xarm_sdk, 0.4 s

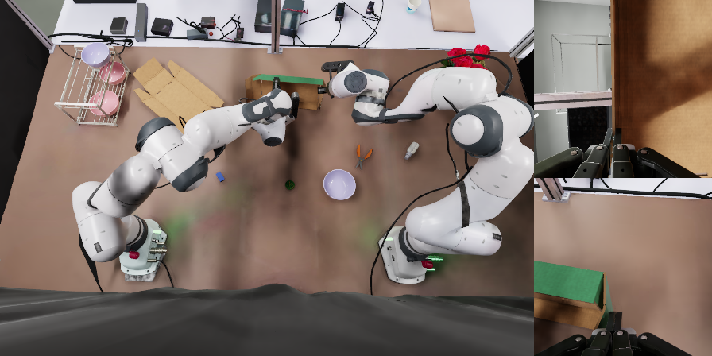R 632 -227 146, 52 7 -85, 13 -99 0, 1. L 671 -1 156, 97 -2 -24, -24 2 -97, 4. Camera -147 4 1219, 32 2 -95, 3 -100 -1
right.set_servo_cartesian([632.3, -226.6, 146.2, -179.8, -31.8, 7.3])
right.set_gripper_position(11)
left.set_servo_cartesian([671.0, -1.1, 155.8, -103.8, 0.5, -91.6])
left.set_gripper_position(37)

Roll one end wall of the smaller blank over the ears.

right.set_servo_cartesian([632.9, -227.3, 145.0, -179.8, -31.8, 7.2])
right.set_gripper_position(15)
left.set_servo_cartesian([664.5, 0.7, 151.3, -106.0, 0.3, -92.0])
left.set_gripper_position(0)
